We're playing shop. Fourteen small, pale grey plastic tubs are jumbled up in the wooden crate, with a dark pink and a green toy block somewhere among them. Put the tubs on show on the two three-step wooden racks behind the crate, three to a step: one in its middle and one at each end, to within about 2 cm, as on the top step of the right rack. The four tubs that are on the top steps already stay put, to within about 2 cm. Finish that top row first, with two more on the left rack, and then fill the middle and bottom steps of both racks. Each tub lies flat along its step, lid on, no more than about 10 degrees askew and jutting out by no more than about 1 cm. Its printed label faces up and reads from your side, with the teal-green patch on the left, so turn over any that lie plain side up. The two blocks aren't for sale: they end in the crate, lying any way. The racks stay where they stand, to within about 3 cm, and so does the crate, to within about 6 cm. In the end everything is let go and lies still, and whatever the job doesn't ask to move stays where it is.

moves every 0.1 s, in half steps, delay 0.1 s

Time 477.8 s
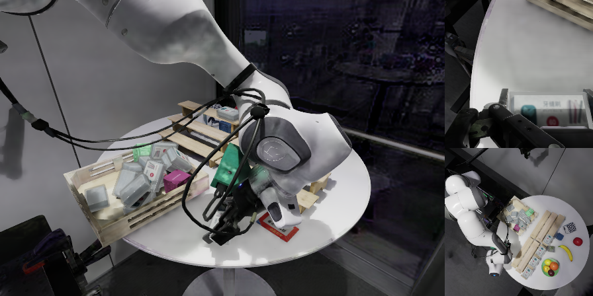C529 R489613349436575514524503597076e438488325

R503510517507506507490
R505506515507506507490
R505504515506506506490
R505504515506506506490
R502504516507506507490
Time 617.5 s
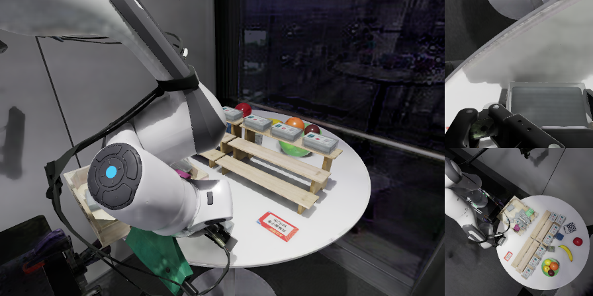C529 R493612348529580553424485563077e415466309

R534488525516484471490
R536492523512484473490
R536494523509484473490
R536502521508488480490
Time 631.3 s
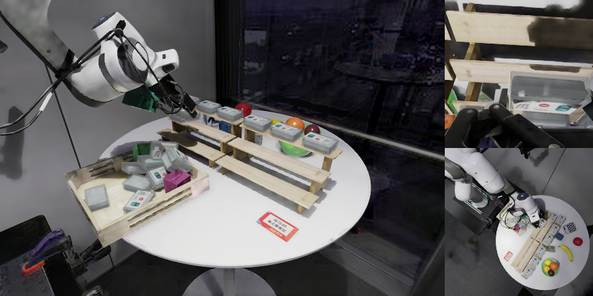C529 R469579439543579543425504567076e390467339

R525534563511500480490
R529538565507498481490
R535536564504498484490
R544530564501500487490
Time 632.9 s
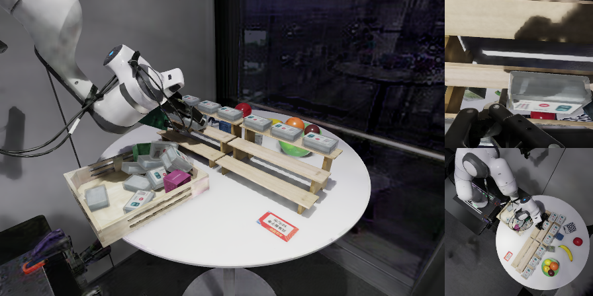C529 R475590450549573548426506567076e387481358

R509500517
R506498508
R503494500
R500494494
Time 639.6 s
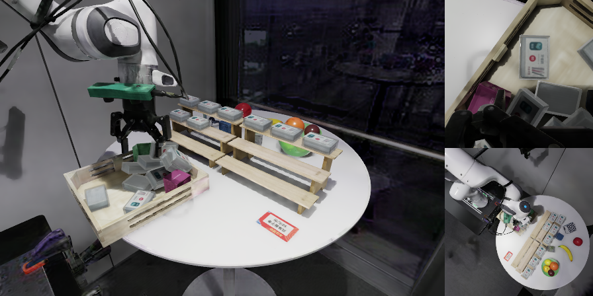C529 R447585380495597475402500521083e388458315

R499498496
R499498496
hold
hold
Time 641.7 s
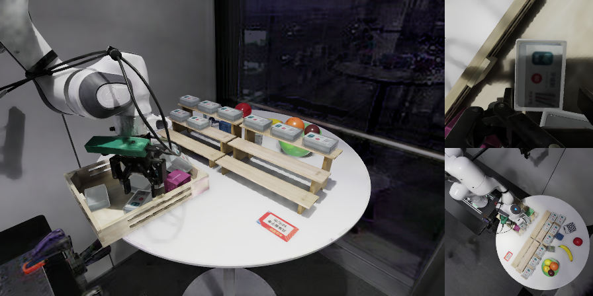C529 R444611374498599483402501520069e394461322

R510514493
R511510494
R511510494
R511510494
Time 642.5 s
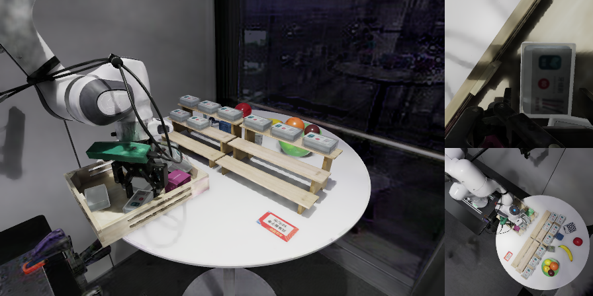C529 R445613373499599485402502521069e395461323

hold
hold
R500498503500500500460
R500498503500500500460
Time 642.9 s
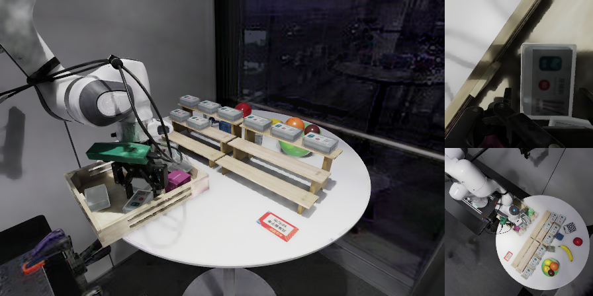C529 R445613373499599485402502521068e395461323

R500498503500500500460
R500498503500500500460
R499498501500500500460
R499498501500500500460
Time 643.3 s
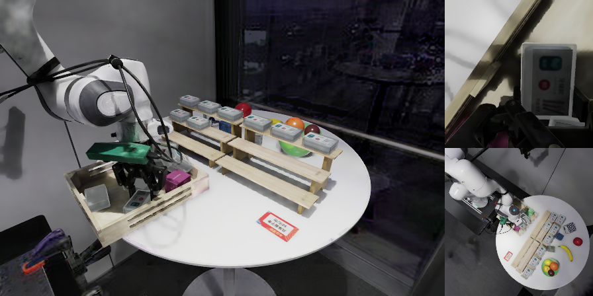C529 R445613373499599485402502521052e395461323

R499498501500500500460
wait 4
R497478497
R494458494
R496412496
R496368496
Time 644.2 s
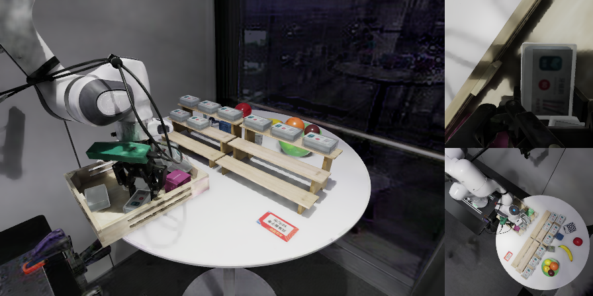C529 R445612373499599485402502521052e394461321

R494330497
R493310499
R487326499
R483350497
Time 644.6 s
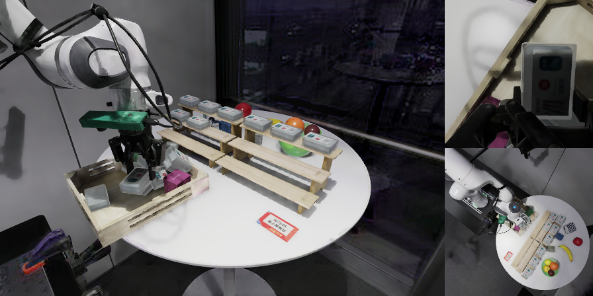C529 R447588373500599484403504523052e384457309

R483392497503496506490
R483424500502496507490
R484458502502496507490
R483478503502496507490
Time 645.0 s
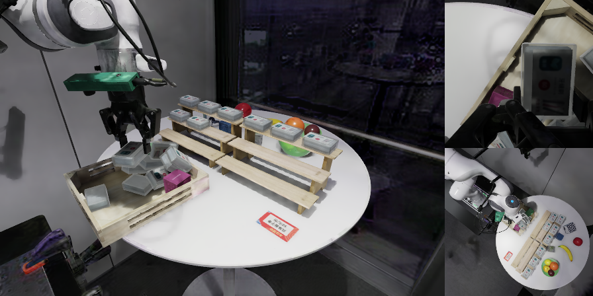C529 R447575373502599484403506523052e378456300

R483488503500496508490
R483490503500496508490
R483490503500496508490
R485490505502496507490
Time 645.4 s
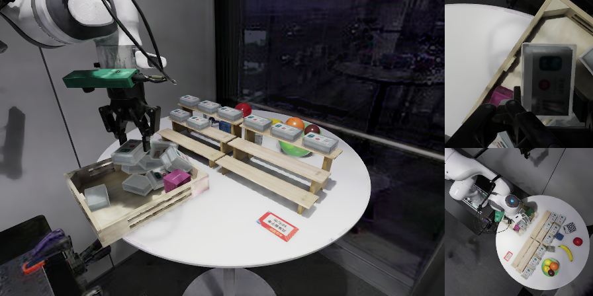C529 R447574373502599484403505523052e377456299

R486490506502496507490
R489492506503498506490
R492494503
R494496500
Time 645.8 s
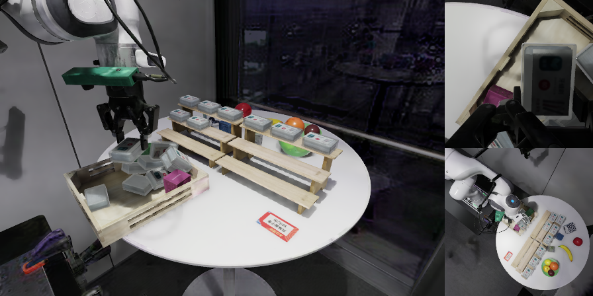C529 R446574373499599484402502521052e377456299

R497498497
hold
hold
hold
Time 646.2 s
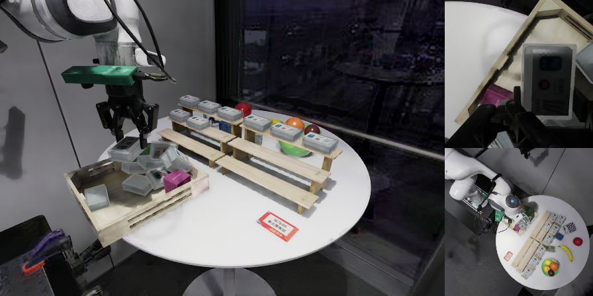C529 R445573374499599485402502521052e377456299

R500502497
R500504497
R500504497
R511510491501510499490
R522516485501522496490
R542524477501550493490
R562530471503574489490
R577536469505600486490
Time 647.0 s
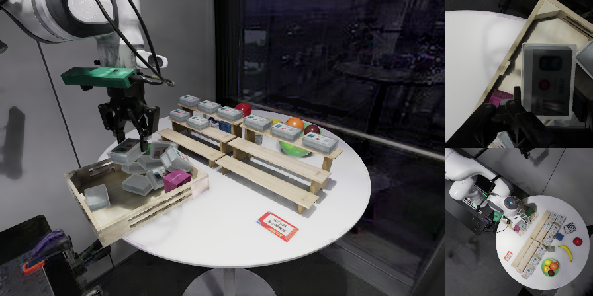C529 R447574371497599485406503533052e377456299

R584540467507616484490
R586544472505628486490
R583546474504632487490
R583544477504634490490
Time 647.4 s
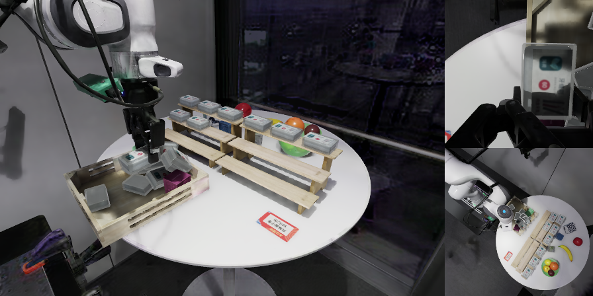C529 R457577364497600491446506584052e379456300

R582544479504634490490
R584542479504630493490
R587540479503626494490
R590538479503620497490
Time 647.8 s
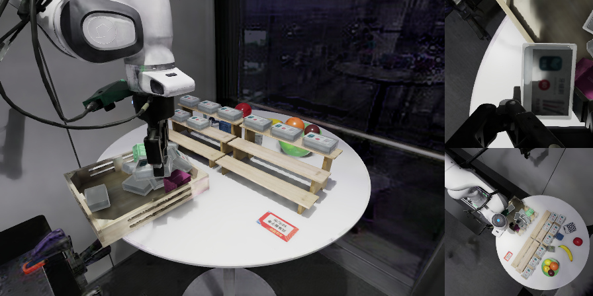C529 R464580360496600495501505600052e382456302

R593540478504614499490
R596544478504604501490
R599548476506596503490
R601556473504582504490
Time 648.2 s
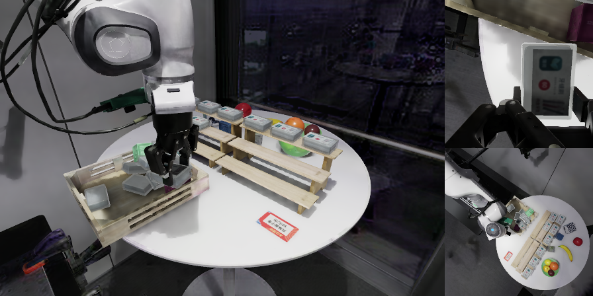C529 R473583356495600502554501584052e387457305

R604562470504572504490
R603570468504556504490
R600578468504546504490
R591586471504532504490
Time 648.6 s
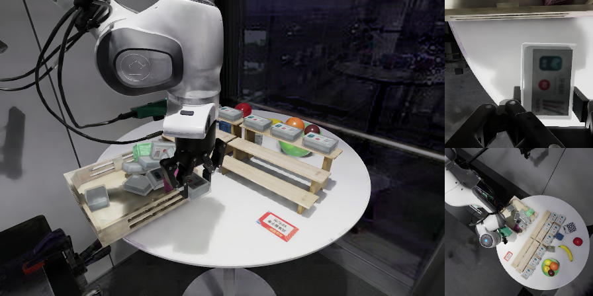C529 R484588351493599509579500562052e395458309

R584592476504524504490
R573594482503514503490
R565594482501508501490
R555588486
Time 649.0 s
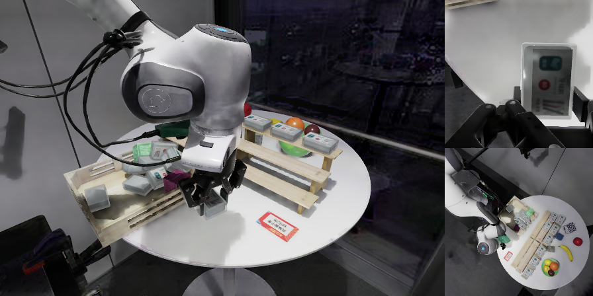C529 R492598348492599514586499552052e405462314

R546584489
R538576492
R532570495
R528560497
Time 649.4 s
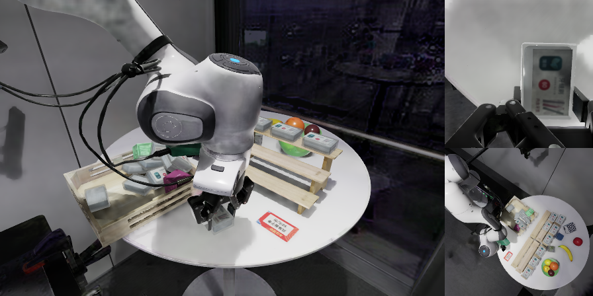C529 R495606346492599515586500551052e412465317

R525552497
R524542498
R524534498
R524530498
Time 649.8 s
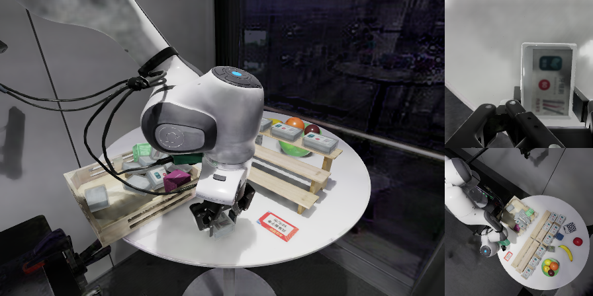C529 R496610346492599514586500551052e415468319

R523528497
R520528497
R514522497
R507514498
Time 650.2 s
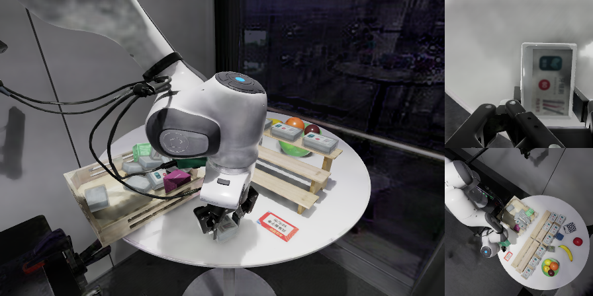C529 R498613346492599514586500550052e417469320

R501504501
hold
hold
hold
R499498501501500499532
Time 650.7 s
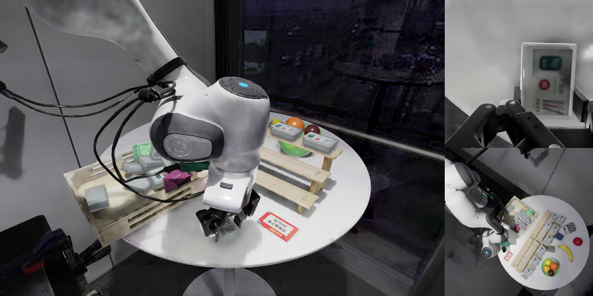C529 R498614346492599514586500550052e418470320

R499498501501500499532
R499498501501500501532
R497498500501500501525
R497498497501500501514
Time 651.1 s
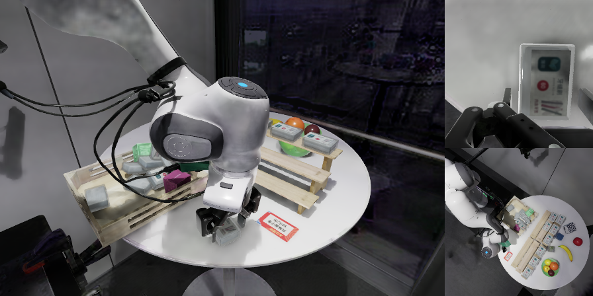C529 R499614346493599514586499550076e418470320

R497498497
R497498497
R496498499
R497498500
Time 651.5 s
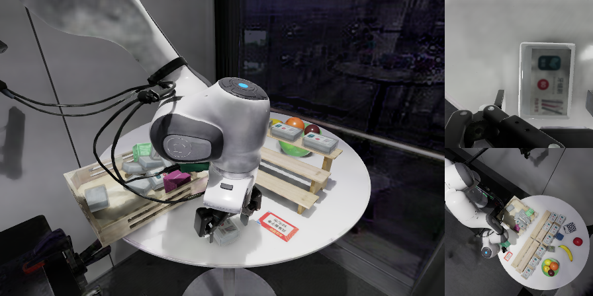C529 R499614346493599514586499550083e419470320

R496498501
R496498501
R497498500
R496498499
R493480499
R489462497
R493450496500490497500
R497438494500482494500
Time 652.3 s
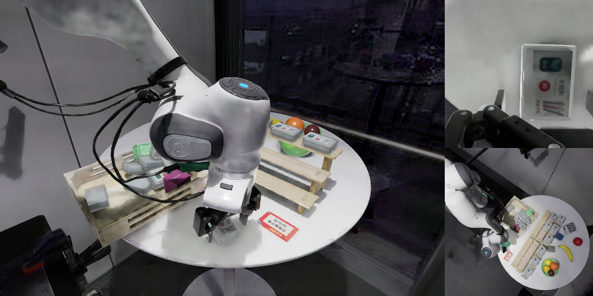C529 R498613346492599515586499551083e418469320

R501434490498452487500
R503436486497426480500
R491444486494396472500
R477452486492380468500
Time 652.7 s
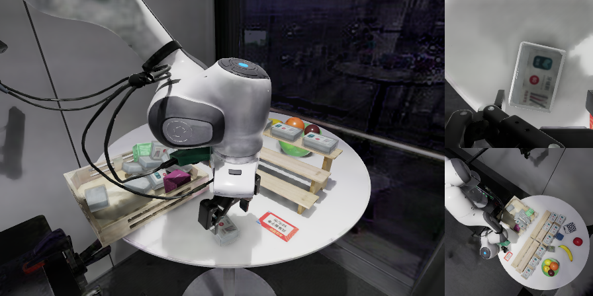C529 R500606347495599515571493570083e414467318

R466458489491370466500
R459460494489364465500
R459460494487370465500
R460458495485376466500
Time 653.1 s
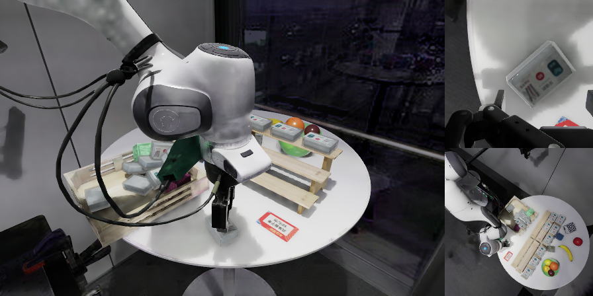C529 R498602347502599511503489599083e408463315

R465464494485396472500
R469470495487414476500
R477488495491444483500
R484506496493466487500
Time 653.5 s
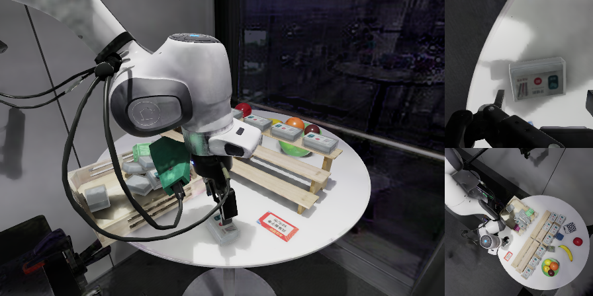C529 R495599348508599508457496590083e404461313

R489508495496482490500
R493506496496490493500
R496502496496494493500
R500498497497494494500
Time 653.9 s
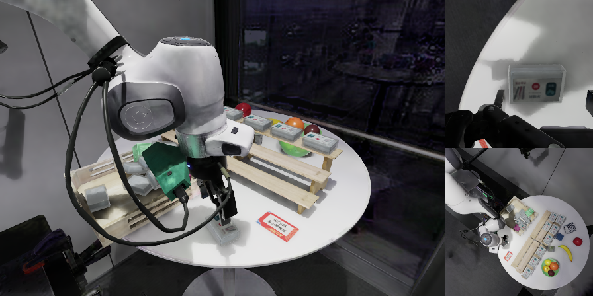C529 R493600347508599508452497587083e403461313

R500498497497496494500
R500498497497496494500
R499498496497498494500
R497498497
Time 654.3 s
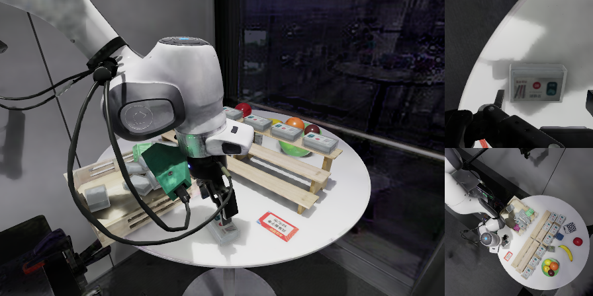C529 R494600347510599507450499586083e403461313

R496498499
R497496500
R497494500
R499494501
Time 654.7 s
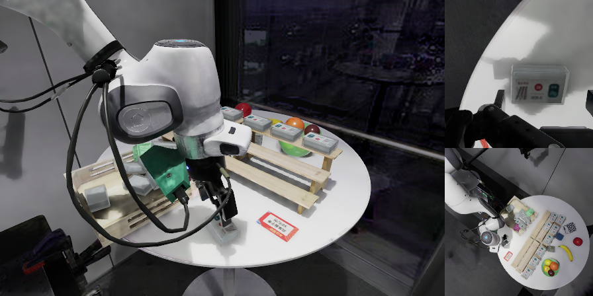C529 R494600347511599506449500586083e403461313

R497494503
R497494503
R496496501
R496498501
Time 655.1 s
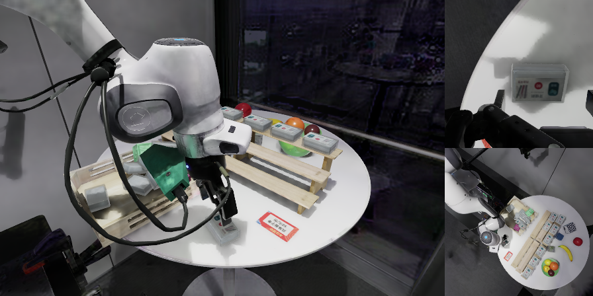C529 R494600347511599507450500587083e402461313

hold
hold
hold
hold
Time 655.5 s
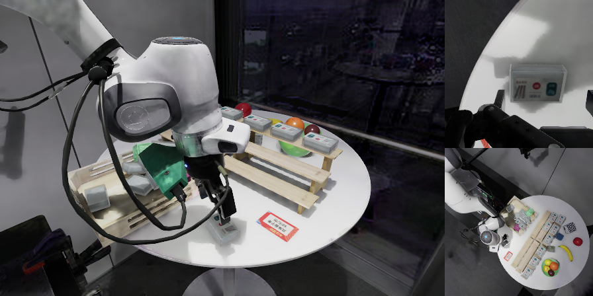C529 R493600347511599507450500587083e402461313

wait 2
R503520500
R507538501
R509552503
R514562505
R516560507
R517556508
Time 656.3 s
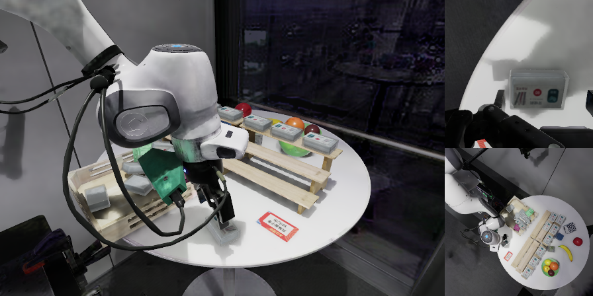C529 R493604347511599506450501587083e404462314

R517544511
R519534512
R517528514
R519524515
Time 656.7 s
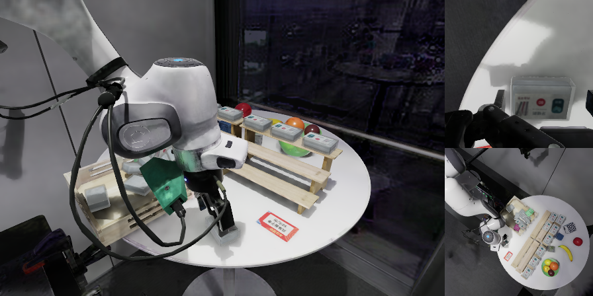C529 R492607346511599505450501587083e407463315

R519524515
R519526515
R519526515
R520526514
R520526514
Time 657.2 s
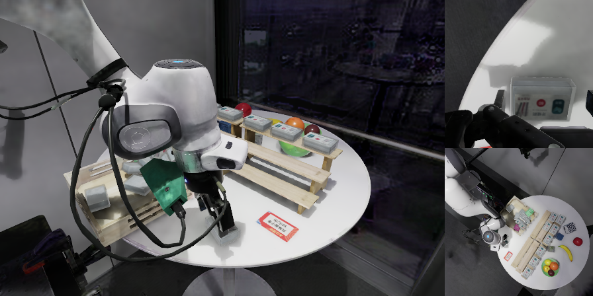C529 R492608346511599505450501587083e407463315

R519526515
R519526515
R519528515
R520528514
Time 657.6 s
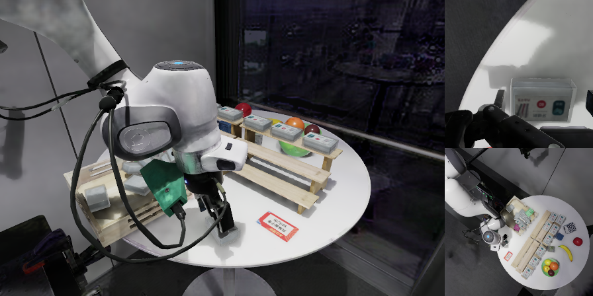C529 R492608346511599505450501587083e408463316

R520528514
R520526514
R522526515
R522526515
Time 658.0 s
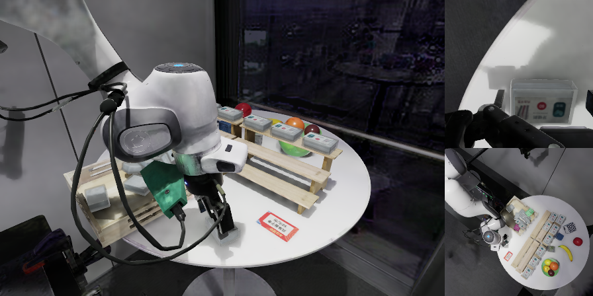C529 R492609346511599505450501587083e408463316

R522526515
R522528515
R522528515
R522532515
R522536515
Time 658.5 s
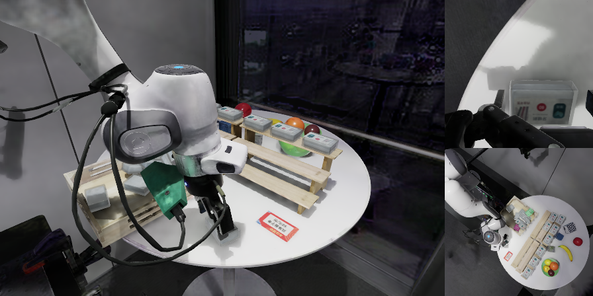C529 R492610346511599505451501587083e409464316

R524540515
R524544515
R526540514
R524534512
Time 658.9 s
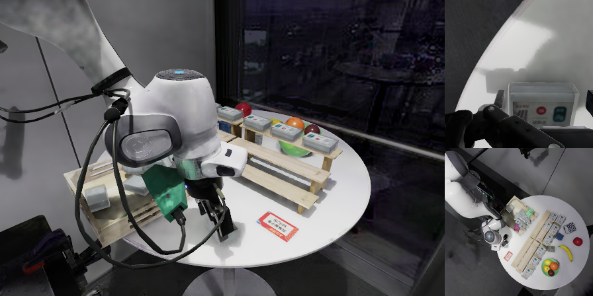C529 R492612347511599505451501587083e410465317

R523528511
R523524511
R521522510
R520522511
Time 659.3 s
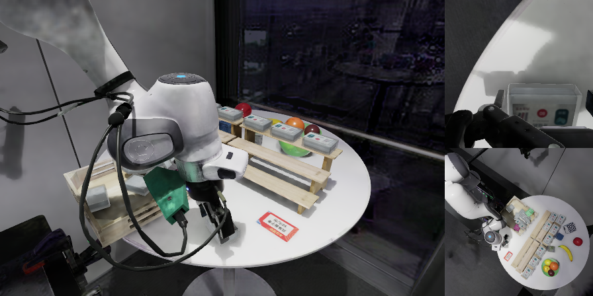C529 R493613347511599505451501587083e412466318

R520522508
R516518504
R508512500
R504504499
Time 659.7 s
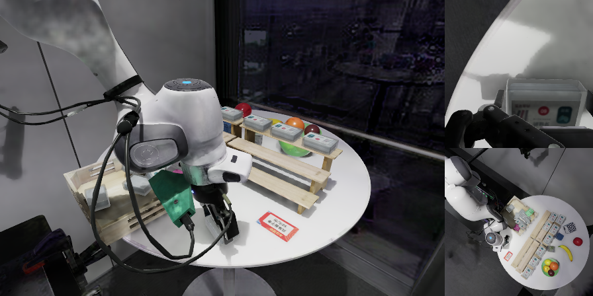C529 R495616349511599506450500587083e414467320

R499496499
R496492499
R494490500
R494490500
R494490500
R494490500
R496490499
R494492500
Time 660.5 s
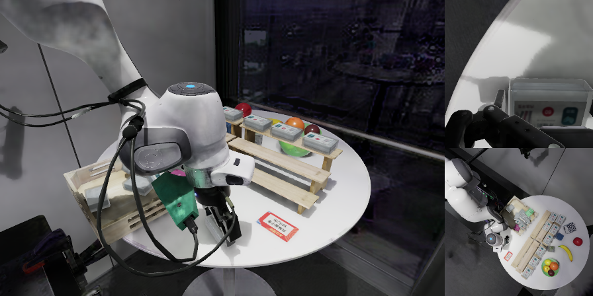C529 R496617348511599506450500587083e416468320

R493494499
R491496497
R490500496
R490500496
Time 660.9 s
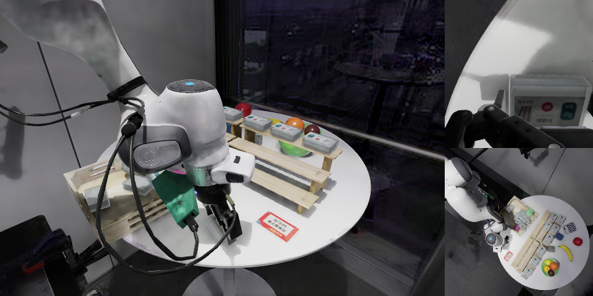C529 R496616349512599507450500587083e415468320

R493500499
R496500499
hold
hold
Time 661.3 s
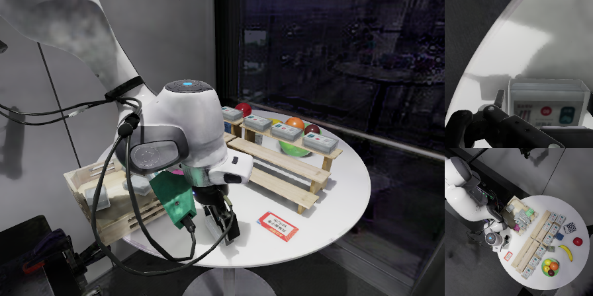C529 R495616348511599507450500587083e415467319

hold
R501500501500500500460
R501500501500500500460
R501500501500500500460
R497498500500500500460
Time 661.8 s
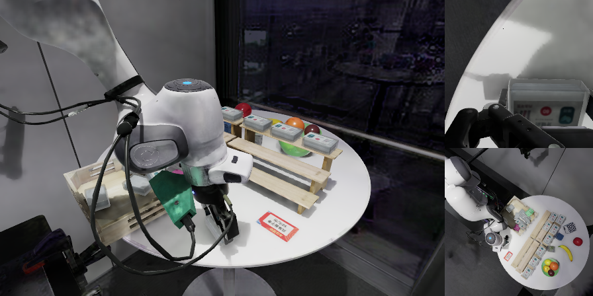C529 R495615348512599507450500587076e414467319

R497500500500500500460
R499500499500500500460
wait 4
R494480500
R492462500
R490420519500498500490
